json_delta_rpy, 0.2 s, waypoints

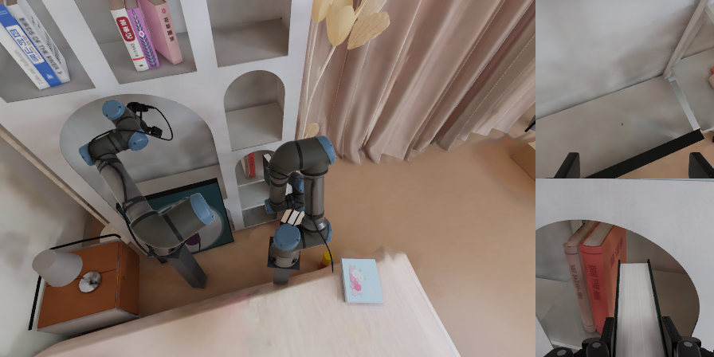R 466 -216 928, 73 50 -47, 57 -82 1, 40. L 373 375 1215, 46 1 -89, 2 -100 0, 88. Camera -476 -264 2142, 57 5 -82, 9 -100 0

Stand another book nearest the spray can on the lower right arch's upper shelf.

{"right": {"position": {"x": 51.8, "y": 44.4, "z": -9.1}, "rotation": {"roll": 0.3, "pitch": -1.5, "yaw": -6.6}, "grip": 0.00}}
